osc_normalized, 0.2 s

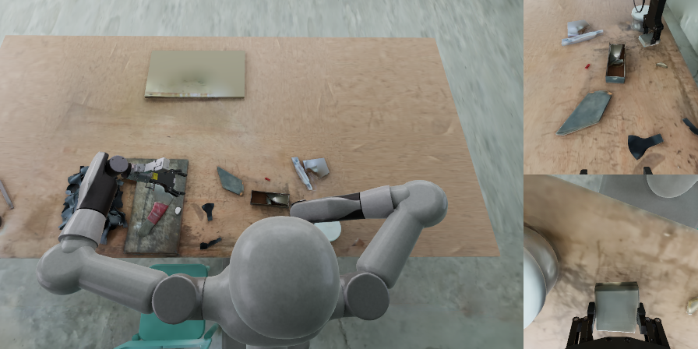R 236 -121 44, -2 -1 -100, -31 95 -1, 49. L 392 328 160, 0 -70 -71, -100 1 0, 69. Camera 55 36 1179, 34 -2 -94, -2 -100 2

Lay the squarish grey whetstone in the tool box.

[0.063, 0.069, 0.127, 0.010, -0.010, -0.245, -0.06, 0.000, 0.000, 0.000, 0.000, 0.000, 0.000, -1.00]
